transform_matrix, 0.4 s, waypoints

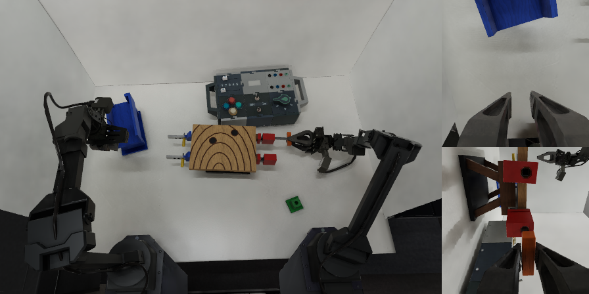R 385 -226 109, 10 100 -1, 0 1 100, 12. L 329 363 216, 0 0 -100, -8 -100 0, 18. Camera -20 32 1017, 39 -1 -92, -4 -100 -1
right matrix: -0.995 -0.001 0.096 0.385 0.096 0.008 0.995 -0.226 -0.002 1.000 -0.008 0.109; gripper: 0.012
left matrix: 0.997 -0.077 0.001 0.329 -0.077 -0.997 0.000 0.363 0.001 0.000 -1.000 0.216; gripper: 0.018

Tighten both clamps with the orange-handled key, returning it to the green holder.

right matrix: -0.996 0.001 0.091 0.385 0.091 -0.001 0.996 -0.221 0.001 1.000 0.001 0.109; gripper: 0.000
left matrix: 0.997 -0.083 -0.001 0.328 -0.083 -0.997 0.001 0.363 -0.001 -0.001 -1.000 0.216
